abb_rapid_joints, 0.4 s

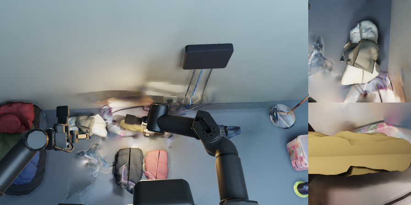R joints -80 -2 111 -67 -67 53 9, 463 53 36, 15 15 -98, 97 -19 12, 41. L joints -66 88 -74 -115 134 49 53, 369 382 200, 26 2 -97, 9 -100 0, 107. Camera 42 19 1328, 41 0 -91, 0 -100 0
T_ROB_R: MoveAbsJ [-80.1,-1.5,110.6,-67.2,-67.1,52.9,8.8], vmax, fine, tool0;
T_ROB_R: g_MoveTo 41.2;
T_ROB_L: MoveAbsJ [-65.5,87.8,-73.6,-114.6,134.3,48.7,52.9], vmax, fine, tool0;
T_ROB_L: g_MoveTo 106.6;

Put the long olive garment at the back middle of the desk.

T_ROB_R: MoveAbsJ [-76.7,-1.3,107.6,-65.2,-61.3,54.0,10.9], vmax, fine, tool0;
T_ROB_R: g_MoveTo 0.0;
